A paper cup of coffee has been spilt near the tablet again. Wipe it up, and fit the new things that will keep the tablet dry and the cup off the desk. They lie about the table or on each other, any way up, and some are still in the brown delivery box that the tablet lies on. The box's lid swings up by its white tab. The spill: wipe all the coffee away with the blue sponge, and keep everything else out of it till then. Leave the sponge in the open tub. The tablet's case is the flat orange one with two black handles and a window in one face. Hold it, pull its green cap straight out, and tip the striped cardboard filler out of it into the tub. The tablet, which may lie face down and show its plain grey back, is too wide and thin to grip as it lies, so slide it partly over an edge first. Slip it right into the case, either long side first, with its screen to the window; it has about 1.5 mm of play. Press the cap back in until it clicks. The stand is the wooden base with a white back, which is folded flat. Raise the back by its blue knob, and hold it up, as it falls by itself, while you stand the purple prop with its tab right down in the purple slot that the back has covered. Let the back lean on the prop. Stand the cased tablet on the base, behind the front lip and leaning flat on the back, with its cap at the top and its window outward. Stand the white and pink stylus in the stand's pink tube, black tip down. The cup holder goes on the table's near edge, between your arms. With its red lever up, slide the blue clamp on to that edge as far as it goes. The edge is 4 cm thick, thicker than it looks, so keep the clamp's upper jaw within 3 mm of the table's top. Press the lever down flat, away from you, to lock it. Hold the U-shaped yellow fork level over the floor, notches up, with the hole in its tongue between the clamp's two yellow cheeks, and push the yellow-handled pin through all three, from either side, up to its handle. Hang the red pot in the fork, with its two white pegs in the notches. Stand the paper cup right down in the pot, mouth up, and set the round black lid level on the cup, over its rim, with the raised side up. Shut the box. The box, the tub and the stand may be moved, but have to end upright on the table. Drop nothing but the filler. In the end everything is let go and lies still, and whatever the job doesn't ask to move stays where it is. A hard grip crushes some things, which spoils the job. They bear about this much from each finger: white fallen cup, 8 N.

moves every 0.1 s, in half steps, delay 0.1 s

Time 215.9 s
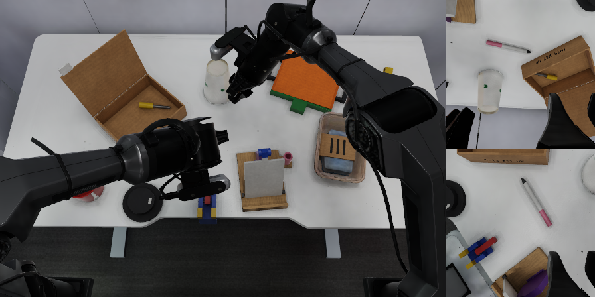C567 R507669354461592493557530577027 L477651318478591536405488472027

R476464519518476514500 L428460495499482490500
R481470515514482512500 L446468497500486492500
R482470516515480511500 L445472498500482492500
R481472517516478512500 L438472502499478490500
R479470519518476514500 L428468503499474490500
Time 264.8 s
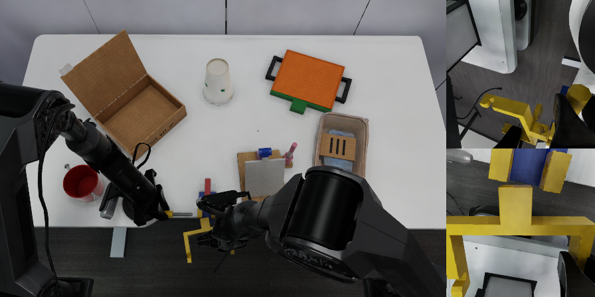C567 R504709279496600501598503519009 L463705297540586468501535594016

R518506508500500500492
R518504508
R517504507500506500492
R514502506500508500492
R504502502499516499492
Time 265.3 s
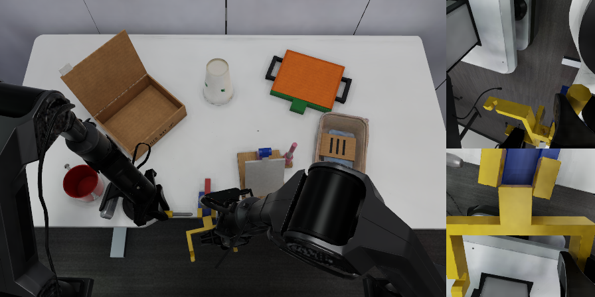C567 R506709280496600501598504520009 L463705297540586468501535594016

R497504497497522497492
R496504496497520497492
R495508497496524496492
R493512495496526496492
R492512500496526496492
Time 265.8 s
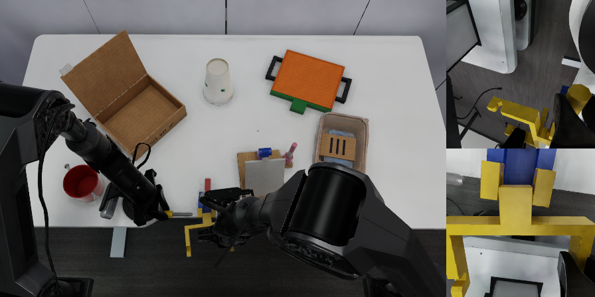C567 R504709280496600501599504510009 L463705297540586468501535594016

R490512501496524496492
R493510501497516497492
R497506503499508499492
R498504504500502500492
R500504503
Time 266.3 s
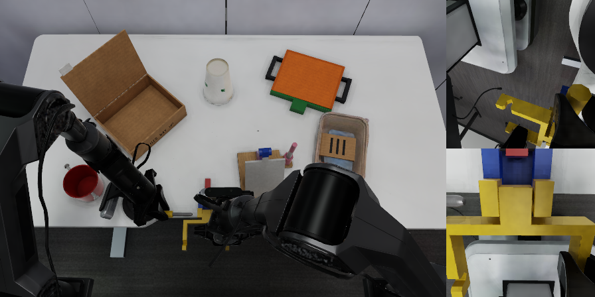C567 R503709281497600501600503499009 L463705297540586468501535594016

R500504503
R500504503
R500504503
R499504501
R499504501
R499504501
R499504501
R499504501
R499504501
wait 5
L504502504501498501490
L509504508
L512506511504496502490
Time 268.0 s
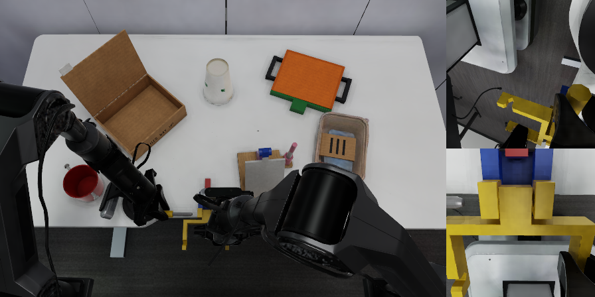C567 R503710281497600501600503499009 L463705298540586468500535594016

L512508511504496504490
L508504503503500503490
L502500496500502500490
L499498496
L499498496
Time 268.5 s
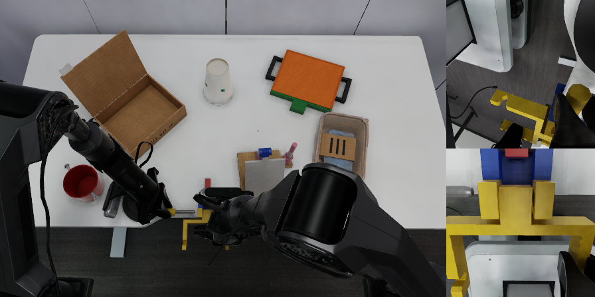C567 R503710281497600501600503499009 L464706299540586469499534594016

L500498494
L502498496
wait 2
L499498496
L499498496
hold
L503498495
L509496492499504499490
L513496496
L517498498499500499490
L514498498
L514500501
L516500499
L518500500
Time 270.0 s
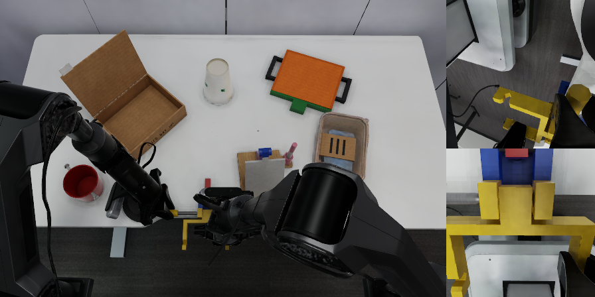C567 R503710281497600501600503499009 L466705298540586469500534594016

L518500500
L513500499
L508498500500502500490
L506498500
L506498500
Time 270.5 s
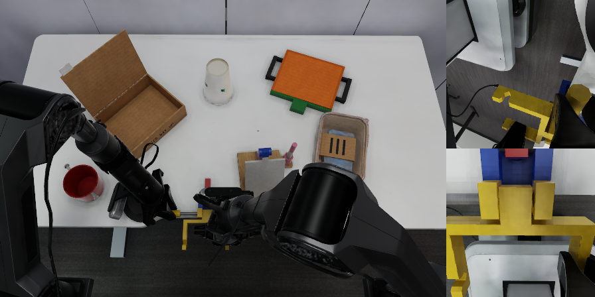C567 R503710281497600501600503499009 L467706298540586469499535594016

L506498500
L506498500
L506498500
L504498502
L503498500
L503498500
L503498500
L503498500
L503498500
L503498500
hold
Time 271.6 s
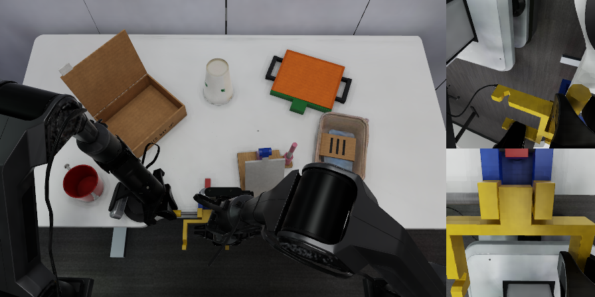C567 R503710281497600501600503499009 L468706298540586468499535594016

hold
hold
R500494500 L508498500
R501486499 L514500504500498500490
R500492494 L517502504
R502498487 L515502502
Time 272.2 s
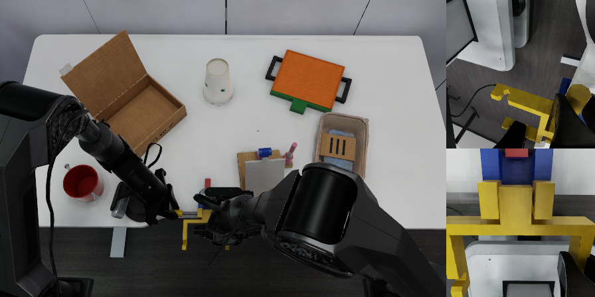C567 R503710281497600501600503499009 L469706298539586468500535594016

R502506490 L515504502
R503512495 L514504501
R501510501 L514504501
R499510511 L514504501
R501504510 L515502502
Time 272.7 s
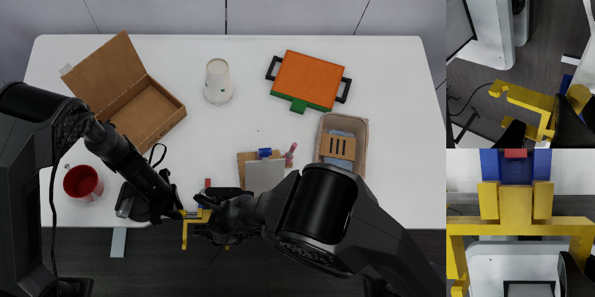C567 R503710281497600501600503498009 L471706298539586468500534594016

R501498510 L518502502
R500494506 L521502503
R501490501 L523502501
R502492493 L523502501
R502494487 L520502501
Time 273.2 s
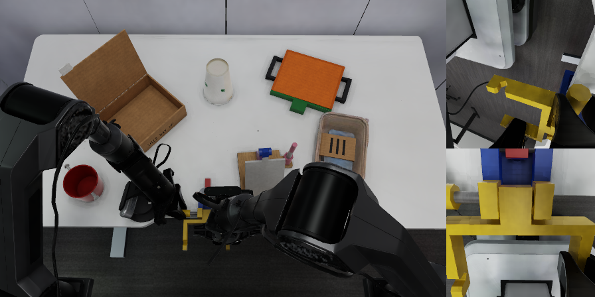C567 R503710281498600500600502500009 L474706298539586468500534594016

R504502486 L517504501
R505510488 L514504501
R504512496 L515504502
R504514502 L513504502
R504510507 L514502501
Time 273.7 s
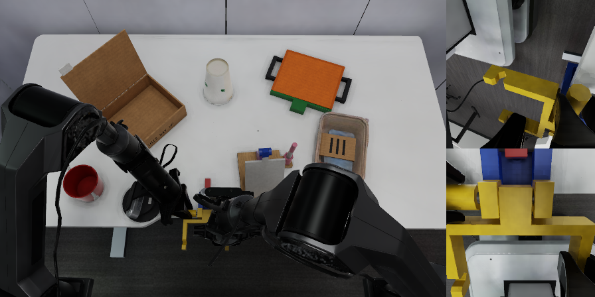C567 R503710280497600501600503498009 L477706298540586468501534594016

R502506511 L515502502
R501498510 L518502502
R501490510 L520502501
R503490500 L515500502
R503490492499502499492 L511498501
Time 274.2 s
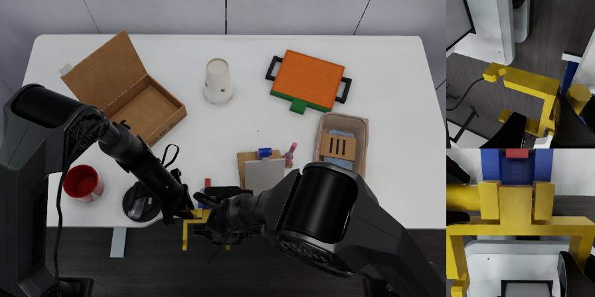C567 R503710281498600500600502500009 L478706298539586468499535594016

R502492493 L513498502
R500496494 L506498500501500499490
R502500496 L500498500
R502504496 L496498498
R500506497 L492498497501502499490
R501504499 L497498500
R503502500 L501500504501498499490
hold
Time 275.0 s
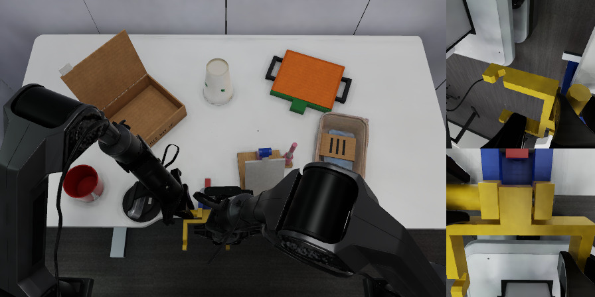C567 R503710281498600500600502500009 L478706298539586468500535594016

R503502497
hold
hold
hold
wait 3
R501502499500500500519 L500500500500498500514
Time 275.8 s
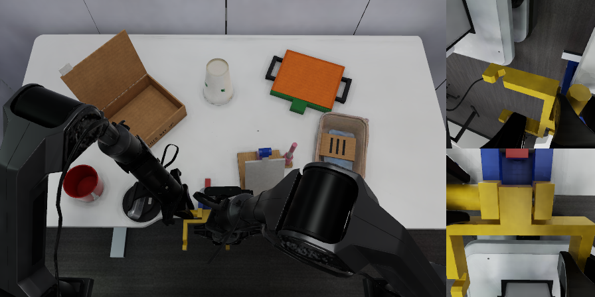C567 R503710281498600500600502500009 L478706298540586469500534594016

R501502499500500500519
R501502499500502500513
L499500501500500503491
L497500500500502503491
L496500498500502503495
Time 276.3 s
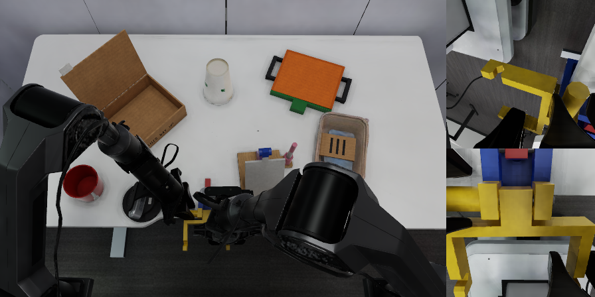C567 R503710281498600500600502499026 L478706298541586469499534594022

hold
hold
hold
hold
hold
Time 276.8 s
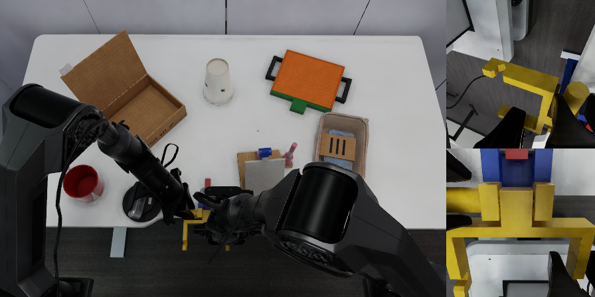C567 R503710281498600500600502498026 L478706298540586469499534594020

R507472496 L499486511500500500500
R512446492500498497500 L502468523501500499500
R509430492 L494452529
R503426495 L484444530
R500452497 L480454523
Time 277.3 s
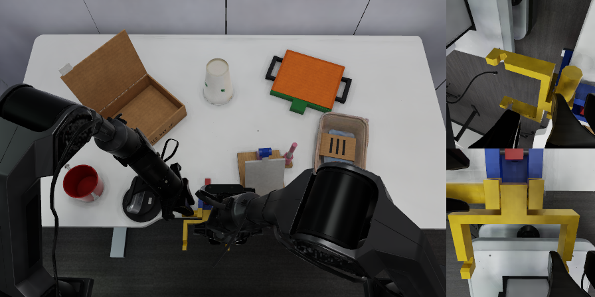C567 R503703281498600501600502499026 L478700300540586469500534594020

R501476499 L483468518
R500490500 L488478514
R497492503 L489482512
R496492504501500501500 L491486514
R496492504 L494494508
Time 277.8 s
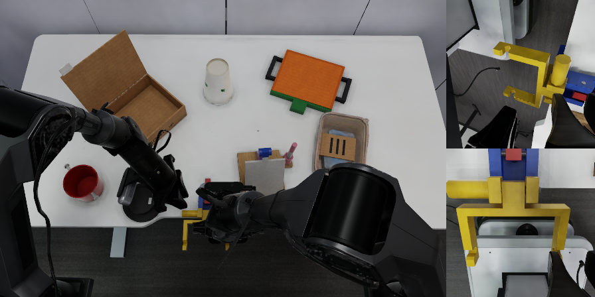C567 R504700280499600501600501499026 L475694302540586468501534594020

R494492503 L497504500
R494492503 L499504499
R494492503 L497504500
R494492503 L497504503
R494492503 L498504504
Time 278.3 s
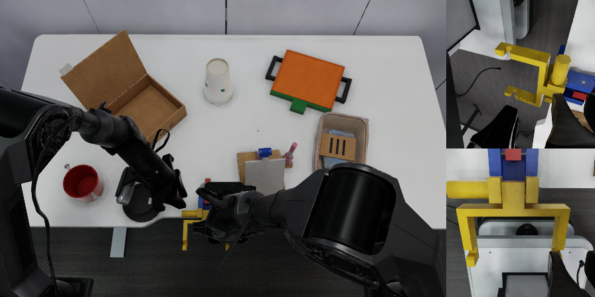C567 R504700280499600501600501498026 L475694302540586468501534594020

R496492504 L498504504
R496492504 L498504504
R496494504 L498504504
R497494503 L498504504
R497494503 L497504503
R497494503 L499504501
R497494503
R497496503
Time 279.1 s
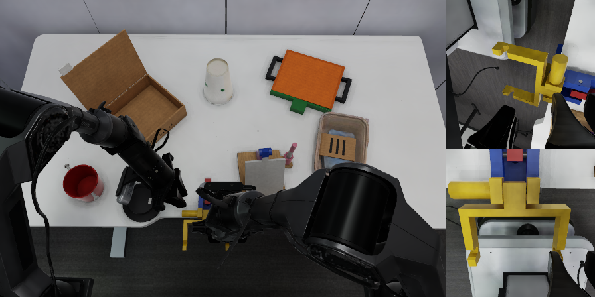C567 R503699281498600501600502498026 L475694303540586469501533594020

R497496503 L497502497
R499496501 L497502497
R499496501 L497502497
R499496501
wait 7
R515482519503502503494 L485488519507506502528
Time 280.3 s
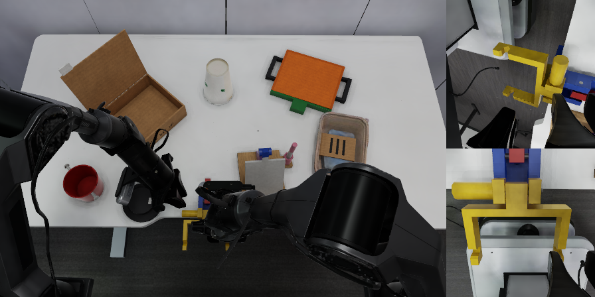C567 R503699281498600501600502498026 L474694303540586469500534594020

R529462538507504507494 L470474538515512502528
R537458542507504507500 L463466546518514502516
R546460548508504506500 L460460552522516504500
R550460549509504508500 L458460551521516505500
R552456552509506508500 L455460554524518506500
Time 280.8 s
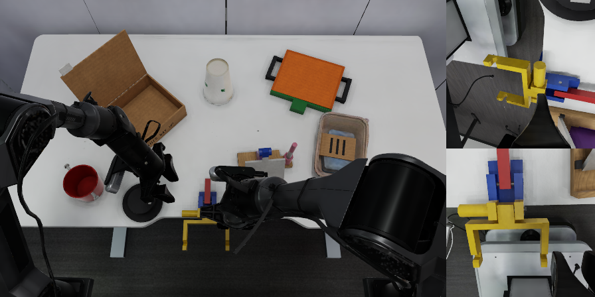C567 R508691288494600505600507494021 L468690309537590475506525597047

R538468539508504506500 L467468541518514505500
R539470540510506505500 L467468541519516507500
R546470545511506506500 L464466543521518508500
R554464554514510506500 L458462551523520511500
R540474542510506505500 L468468542518516508500
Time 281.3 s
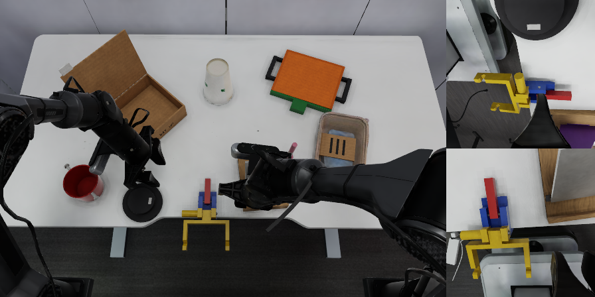C567 R516682297489599512599512488021 L461684316531594483515512598047

R542476543510506505500 L467468541516516509500
R547476549511506503500 L462464545518516511500
R555472558514510504500 L458460551523518514500
R540480542510506502500 L465466542518514511500
R539480546510506502500 L467468541518514511500
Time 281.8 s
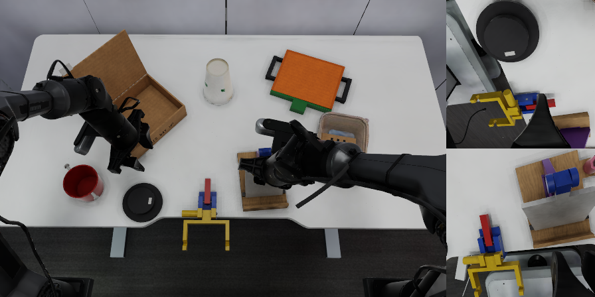C567 R524676308487597520597517482021 L454679324522597492525502597047

R542480553513506502500 L463466546518514514500
R549476566515510502500 L458460551520518517500
R537480556513506502500 L464464543518514514500
R539486559513506499500 L464464543519514515500
R545492565511506498500 L459462547519516518500
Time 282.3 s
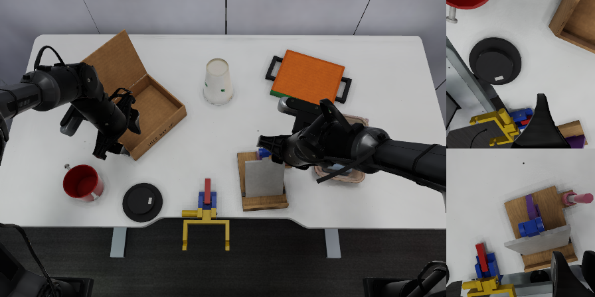C567 R533672318488595527595519476021 L447675330514599500534495594047

R554496572510508496500 L455456554520518520500
R541500555507506496500 L462462545516514515500
R541508555507504496500 L462462545518512517500
R546512558506504495500 L459460547517514519500
R556512568507506493500 L453454553520516522500
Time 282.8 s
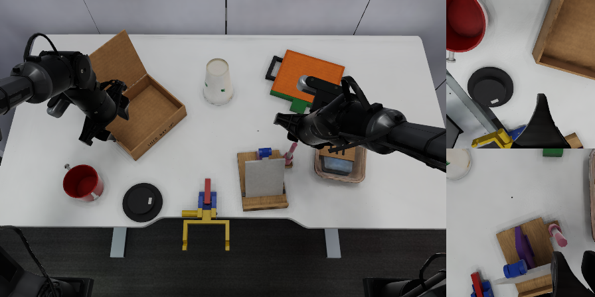C567 R542670329492594534594519471021 L440670337504600508544491590047

R542510553506504495500 L462460545516514518500
R542516553506502495500 L462460545515514519500
R546522558505502493500 L459460547516514521500
R554526570505504493500 L452456554516516524500
R541522552505502493500 L461464543515512519500
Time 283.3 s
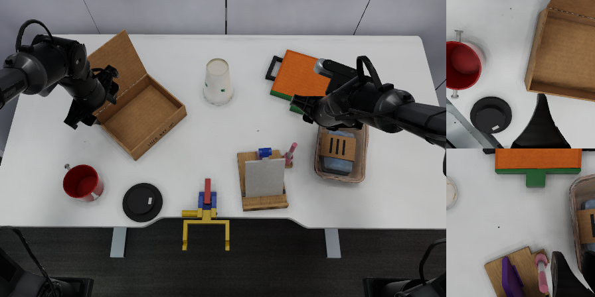C567 R552672341497593537593516466021 L433665345493598517553489584047

R541526552503500495500 L461466543513512521500
R545532556502500493500 L456470544510514523500
R553536565503502492500 L450466553513514526500
R540530548502500493500 L461472540509510522500
R540534548502500493500 L459468542509510522500
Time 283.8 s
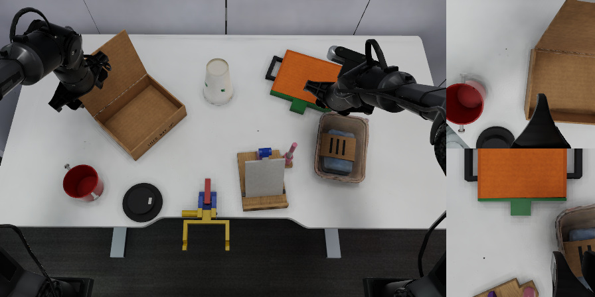C567 R561677352502592538592513464021 L425661352482595525561491579047

R542540553502498493500 L456462547511512525500
R552546561502500493500 L449456554514512528500
R540538545 L461462543512510522500
R537542545503498495500 L467466538509508519500
R540546550503496495500 L470468535508508517500
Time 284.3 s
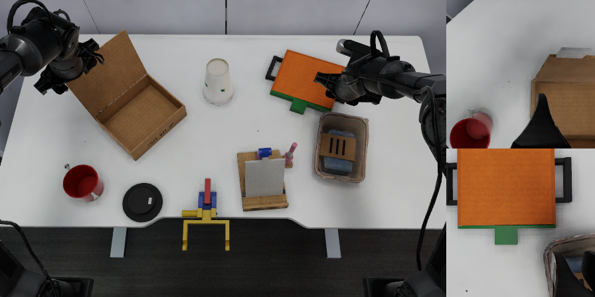C567 R570683361507592539592509462021 L418657359471590532567496574047

R546554558502496493500 L468468537507508520500
R537542542502496496500 L474472528506506516500
R536546540503496495500 L488476519507504510500
R536550543503496495500 L497480511505502503500
R536552546503498495500 L501482510506500500500
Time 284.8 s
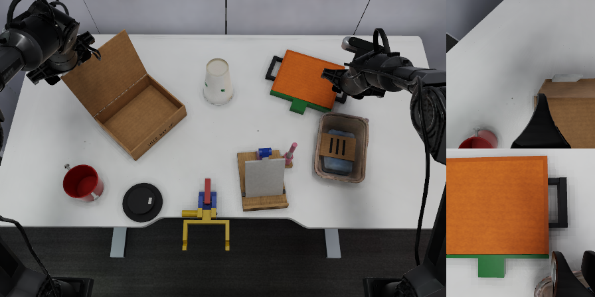C567 R577691370510591540593506463021 L415654363465587535570500571047

R535548539 L504482510506500500500
R523532525 L502482509
R520528520502496496500 L502482509
R516528518 L502482509
R516530518 L502482509
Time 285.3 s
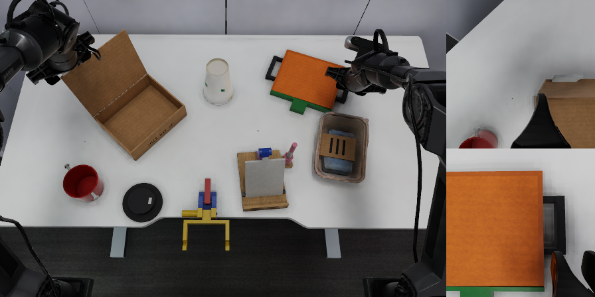C567 R582698376512591541593504463021 L415654363465587535570500571047

R516528515 L502482509
R515526514501498499500 L500484508
R514524512 L500486508
R511522512501498499500 L500490506
R505516506 L500492503
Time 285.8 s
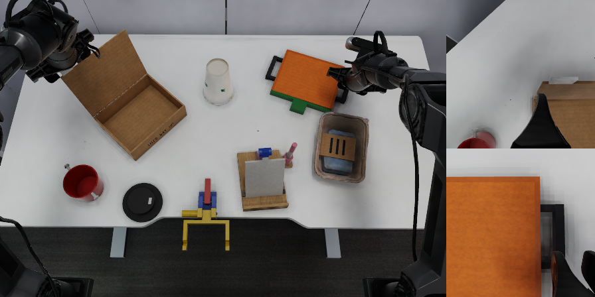C567 R585701379513590541593503463021 L415653364465587536570498571047

R500510500500500500500 L499494501
R499508499 L499494501
R499510499 L499494501
R499510499 L499494501
R499510499 L499494501
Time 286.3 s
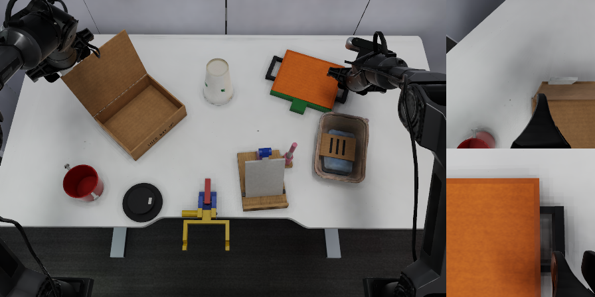C567 R585702379513590541593503463021 L415653364465587536570498572047

R499508499 L499496501
R499508499 L499496501
R499508499 L499496501
R499508499 L499496501
R499508499 L499496501
R499508499 L499496501
R499506499
R499504499
R499504499
R499504499
R499504499
R499504499
R499504499
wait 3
L493516507
L484528512
